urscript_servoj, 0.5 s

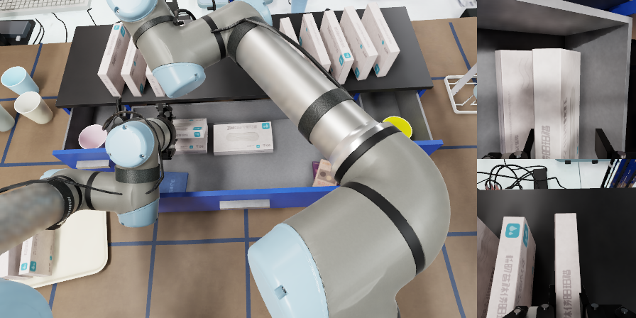R joints 121 -42 48 -122 -105 28, 752 148 227, 50 0 -87, -1 -100 0, 21. L joints -96 -111 -123 0 93 -95, 600 185 94, 58 0 -82, 82 0 58, 55. Camera 177 -20 808, 41 4 -91, -2 -100 -5
servoj([2.1160, -0.7278, 0.8322, -2.1334, -1.8367, 0.4878]) # right
rq_move(193) # right
servoj([-1.6803, -1.9445, -2.1515, 0.0079, 1.6310, -1.6584]) # left
rq_move(96) # left

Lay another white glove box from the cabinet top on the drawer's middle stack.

servoj([2.1172, -0.7299, 0.8028, -2.1003, -1.8419, 0.4857]) # right
rq_move(226) # right
servoj([-1.6850, -1.9688, -2.2120, 0.0904, 1.6338, -1.6622]) # left
